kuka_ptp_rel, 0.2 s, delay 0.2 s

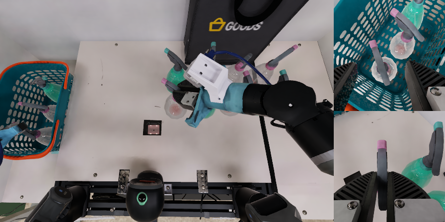R joints 18 79 -56 45 42 -65, 309 -58 197, 38 63 -68, 86 -51 0, 12. L joints 55 67 -32 -31 30 48, 206 485 97, 50 28 -82, 51 -86 1, 62. Camera 140 -26 583, 28 1 -96, 1 -100 -1

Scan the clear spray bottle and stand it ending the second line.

R: PTP_REL {A1 -0.65, A2 0.39, A3 1.31, A4 1.31, A5 -0.79, A6 -2.09}
R: GRIP(0.0)
L: PTP_REL {A1 -0.16, A2 3.09, A3 2.31, A4 -5.76, A5 -4.65, A6 6.31}
